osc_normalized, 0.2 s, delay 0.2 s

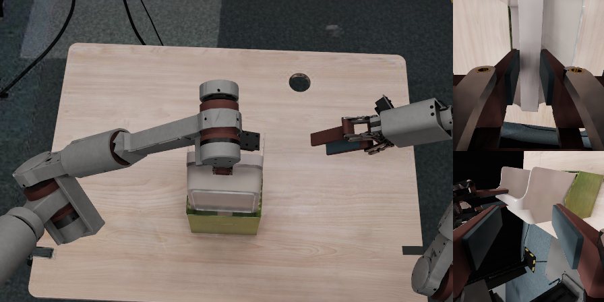R 465 -162 318, 1 83 -56, 10 -56 -82, 49. L 450 2 279, 15 -1 -99, -99 1 -15, 19. Camera 64 -17 1205, 39 2 -92, 4 -100 0

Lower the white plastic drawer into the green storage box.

[0.000, 0.000, 0.000, 0.000, 0.000, 0.000, -0.28, -0.001, -0.001, -0.052, 0.003, 0.003, 0.000, 1.00]
